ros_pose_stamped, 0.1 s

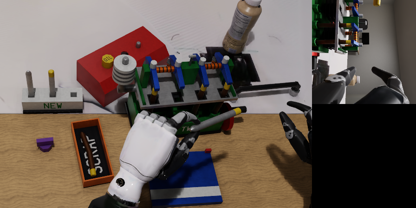R 426 -156 206, 82 57 0, 0 0 100, 26, tips -1 92 171, -1 139 178, -14 100 120, -32 100 119, -50 103 119. L 362 32 233, 45 -89 -7, 47 17 87, 10, tips -1 105 161, -4 136 172, 7 102 116, 26 106 115, 44 111 111. Camera 6 217 759, 60 -17 -78, -7 -98 16
right_pose: {position: {x: 0.4261, y: -0.1564, z: 0.2061}, orientation: {x: 0.329, y: 0.626, z: 0.625, w: 0.330}}
right_gripper: {position: 0.0257}
right_thumb: {thumb_x: -0.0005, thumb_y: 0.0921, thumb_z: 0.1713}
right_index: {index_x: -0.0014, index_y: 0.1387, index_z: 0.1783}
right_middle: {middle_x: -0.0143, middle_y: 0.1000, middle_z: 0.1198}
right_ring: {ring_x: -0.0320, ring_y: 0.0999, ring_z: 0.1194}
right_little: {little_x: -0.0504, little_y: 0.1028, little_z: 0.1187}
left_pose: {position: {x: 0.3618, y: 0.0324, z: 0.2331}, orientation: {x: 0.644, y: 0.343, z: -0.017, w: 0.683}}
left_gripper: {position: 0.0104}
left_thumb: {thumb_x: -0.0009, thumb_y: 0.1050, thumb_z: 0.1613}
left_index: {index_x: -0.0037, index_y: 0.1362, index_z: 0.1721}
left_middle: {middle_x: 0.0073, middle_y: 0.1022, middle_z: 0.1161}
left_ring: {ring_x: 0.0263, ring_y: 0.1063, ring_z: 0.1147}
left_little: {little_x: 0.0442, little_y: 0.1106, little_z: 0.1112}

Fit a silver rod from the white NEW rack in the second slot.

right_pose: {position: {x: 0.4261, y: -0.1563, z: 0.2061}, orientation: {x: 0.329, y: 0.626, z: 0.625, w: 0.330}}
right_thumb: {thumb_x: -0.0005, thumb_y: 0.0927, thumb_z: 0.1711}
right_index: {index_x: -0.0013, index_y: 0.1383, index_z: 0.1782}
left_pose: {position: {x: 0.3589, y: 0.0262, z: 0.2326}, orientation: {x: 0.629, y: 0.349, z: -0.017, w: 0.695}}
left_gripper: {position: 0.0000}
left_index: {index_x: -0.0037, index_y: 0.1360, index_z: 0.1720}
